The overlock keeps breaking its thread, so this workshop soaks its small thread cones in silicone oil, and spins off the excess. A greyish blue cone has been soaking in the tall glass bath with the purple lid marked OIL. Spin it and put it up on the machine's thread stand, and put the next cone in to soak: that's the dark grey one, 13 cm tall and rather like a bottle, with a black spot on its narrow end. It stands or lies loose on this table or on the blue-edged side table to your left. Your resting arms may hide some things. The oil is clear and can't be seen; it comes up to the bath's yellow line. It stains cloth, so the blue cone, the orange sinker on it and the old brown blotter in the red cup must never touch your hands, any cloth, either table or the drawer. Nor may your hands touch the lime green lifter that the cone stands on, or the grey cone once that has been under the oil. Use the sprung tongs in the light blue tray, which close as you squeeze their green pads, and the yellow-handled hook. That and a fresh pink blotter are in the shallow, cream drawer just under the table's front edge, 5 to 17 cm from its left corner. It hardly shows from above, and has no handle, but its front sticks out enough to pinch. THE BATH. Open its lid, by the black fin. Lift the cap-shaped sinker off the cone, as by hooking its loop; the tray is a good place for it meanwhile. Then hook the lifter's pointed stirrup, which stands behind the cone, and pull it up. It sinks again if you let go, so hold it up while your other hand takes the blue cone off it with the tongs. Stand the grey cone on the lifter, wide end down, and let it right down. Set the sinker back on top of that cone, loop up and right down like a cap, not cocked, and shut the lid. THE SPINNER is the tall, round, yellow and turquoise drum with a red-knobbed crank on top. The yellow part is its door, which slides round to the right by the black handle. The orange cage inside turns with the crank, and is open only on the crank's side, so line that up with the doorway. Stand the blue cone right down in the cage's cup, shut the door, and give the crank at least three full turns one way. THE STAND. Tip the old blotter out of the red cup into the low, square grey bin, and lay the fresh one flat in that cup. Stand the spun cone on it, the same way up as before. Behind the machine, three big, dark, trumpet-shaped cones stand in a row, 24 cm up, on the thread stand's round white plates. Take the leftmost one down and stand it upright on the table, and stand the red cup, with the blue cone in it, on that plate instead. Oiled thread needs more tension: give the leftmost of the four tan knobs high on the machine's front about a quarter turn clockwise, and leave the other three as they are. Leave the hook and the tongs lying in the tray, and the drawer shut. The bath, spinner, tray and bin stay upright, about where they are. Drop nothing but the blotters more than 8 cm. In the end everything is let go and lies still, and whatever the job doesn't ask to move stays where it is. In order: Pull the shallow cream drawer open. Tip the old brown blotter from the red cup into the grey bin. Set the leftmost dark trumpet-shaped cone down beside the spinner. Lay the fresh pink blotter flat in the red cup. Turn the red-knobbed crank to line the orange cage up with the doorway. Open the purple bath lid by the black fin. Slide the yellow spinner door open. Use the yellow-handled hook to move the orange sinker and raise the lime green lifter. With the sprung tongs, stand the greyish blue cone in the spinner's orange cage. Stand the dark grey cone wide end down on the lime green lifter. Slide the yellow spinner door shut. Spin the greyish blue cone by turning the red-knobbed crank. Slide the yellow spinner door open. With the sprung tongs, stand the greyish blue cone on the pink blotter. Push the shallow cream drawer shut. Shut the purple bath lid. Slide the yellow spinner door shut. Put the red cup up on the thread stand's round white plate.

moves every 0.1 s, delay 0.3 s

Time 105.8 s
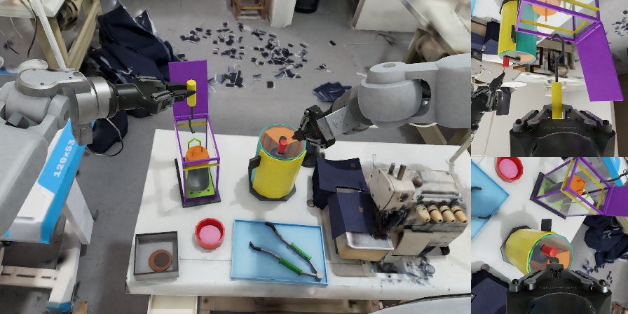C551 R544655389469584544451446569000e642552329 L486629397578529555442500581018e417608264

R463531507501504500500e456519520
R471543515503509498500
R484546512501509498500
R490538510500506499500
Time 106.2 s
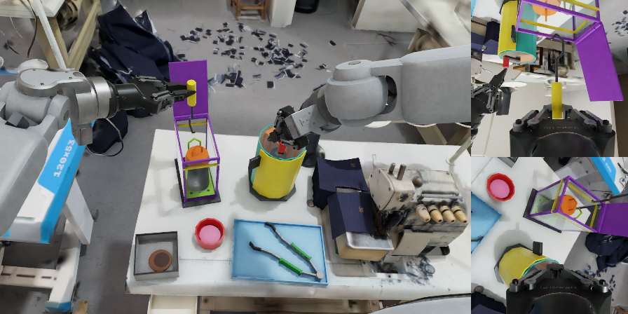C551 R528657387468584543454447571000e630554334 L486629397578529555442500581018e417608264

R498532514500504499500
R499532515
R501520510
R502507504
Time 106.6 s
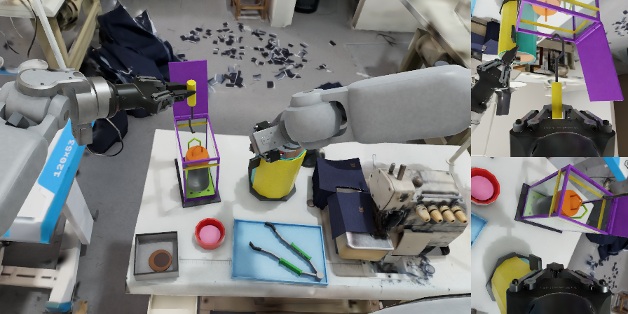C551 R521673392474584548460446574000e617565339 L486629397578529555442500581018e417608264

R501499502
hold
hold
R506500489
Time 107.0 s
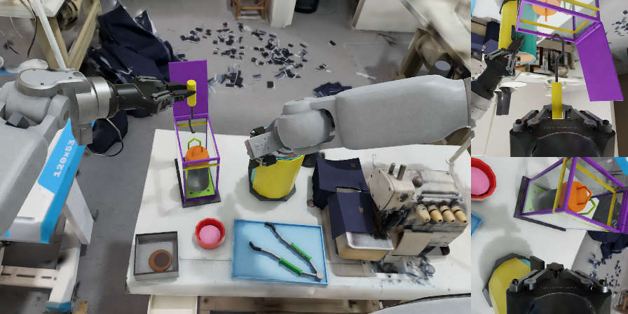C551 R521679395476584548461446575000e614569340 L486629397578529555442500581018e417608264

R511500477
R513500474
R513500479
R514501485
R513501487
R513501489
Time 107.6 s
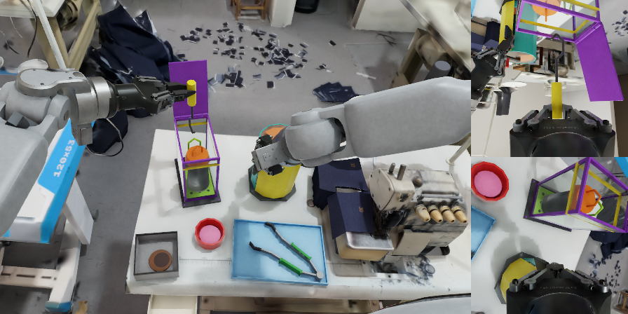C551 R524679388475584548461446574000e617565339 L486629397578529555442500581018e417608264

R512501491
R513501492
R513501493e503487497
R516501493e503484497
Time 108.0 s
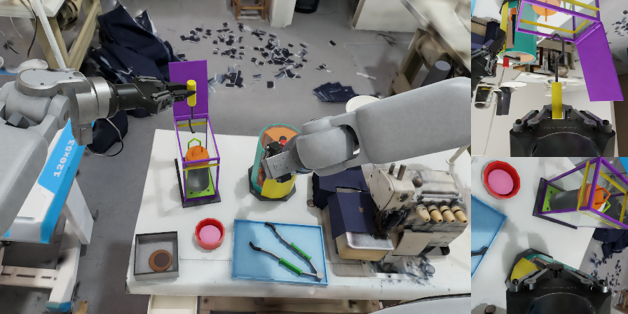C551 R529679384475584548460446574000e619561338 L486629397578529555442500581018e417608264

R518500493
R528500494
R537500495
R542501504e520480489
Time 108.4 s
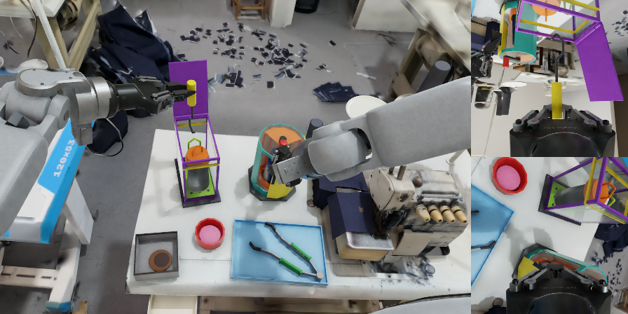C551 R534679381475584548461446574000e622557337 L486629397578529555442500581018e417608264

R541501510e515478490
R535499515
R527499515
R517500513
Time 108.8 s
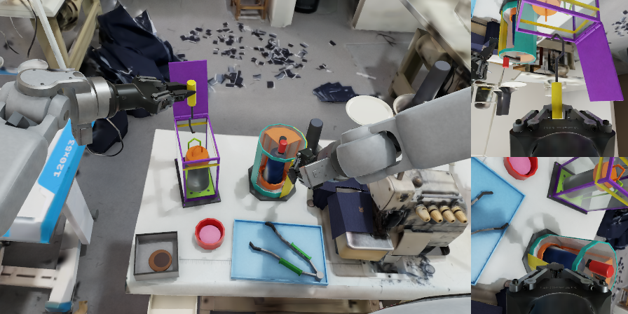C551 R548679381475584547460446574000e629552334 L486629397578529555442500581018e417608264

R514500513e497491498
R508500507e495492499
R504499504
hold
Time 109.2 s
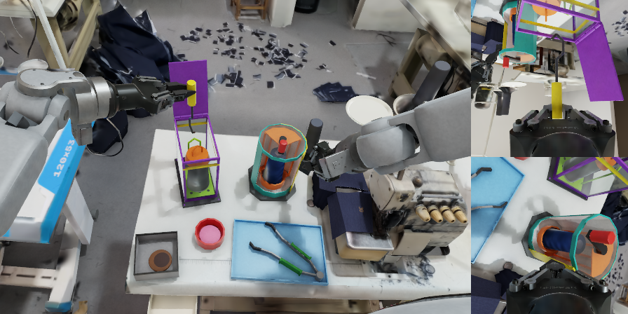C551 R557679387475584548461446575000e633548332 L486629397578529555442500581018e417608264

hold
R502492492500500500540 L502494492496497497490
R503484483500500500540 L505488485493493495490
R504484469497506506540 L511494479486487491490
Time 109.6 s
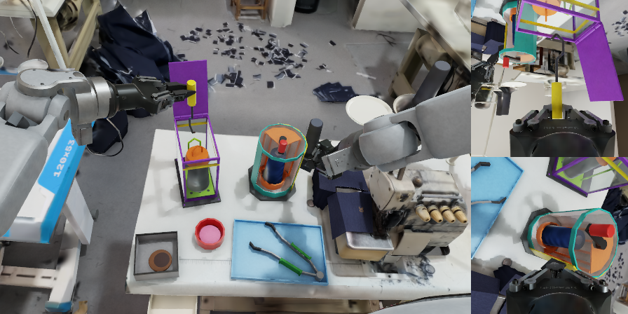C551 R558679388475584548460446574000e633546332 L486629397578529555442500581018e417607263

R503487458493511512540 L517503477479481485490
R498510452488518519527e537520488 L521512473475480484490
R492528452486522524516e534541492 L522510472475480484490
R492541449485523524500 L520511471475479485490
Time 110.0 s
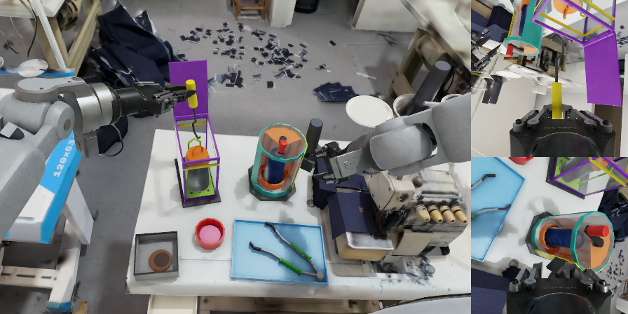C551 R560674380474584547468446578044e639546328 L486627393571530564430522568018e414604255

R492541450484524524500 L519516469474479486490
R491541449484524524500 L516520468473479487490
R493541450484524524500 L513523468472480488490
R492541449484524524500 L509529466471480489490
